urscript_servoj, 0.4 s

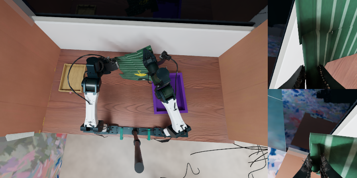R joints 30 99 123 -20 5 71, 442 -25 569, 91 40 7, 20 -27 -94, 11. L joints -2 96 120 -53 14 68, 453 197 439, 84 -25 -48, -55 -33 -77, 15. Camera 73 19 1164, 26 1 -97, 4 -100 0
servoj([0.5176, 1.7219, 2.1441, -0.3517, 0.0896, 1.2331]) # right
rq_move(225) # right
servoj([-0.0431, 1.6798, 2.0886, -0.9321, 0.2501, 1.1907]) # left
rq_move(216) # left

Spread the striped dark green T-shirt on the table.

servoj([0.5797, 1.8630, 2.2504, -0.3461, 0.3548, 1.3884]) # right
rq_move(255) # right
servoj([-0.0619, 1.5364, 1.7741, -0.5447, 0.0518, 1.3346]) # left
rq_move(255) # left
